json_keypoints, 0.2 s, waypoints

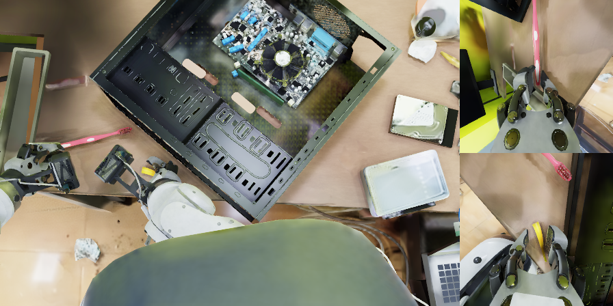R 360 133 15, 46 28 -84, 68 -72 13, 35. L 431 319 35, 61 -43 -67, -76 -7 -64, 9. Camera 184 -6 1103, 18 -2 -98, -13 -99 0
{"right": {"points": [304.6, 98.8, 115.4, 341.2, 152.5, 10.9, 378.8, 113.0, 18.2]}, "left": {"points": [358.5, 369.8, 116.0, 420.1, 317.8, 25.9, 442.4, 319.8, 44.8]}}

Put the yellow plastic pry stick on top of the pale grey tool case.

{"right": {"points": [304.9, 97.7, 114.6, 345.9, 146.9, 11.0, 374.9, 116.5, 16.6]}, "left": {"points": [358.3, 369.6, 115.9, 423.4, 317.9, 28.8, 438.7, 319.2, 41.7]}}
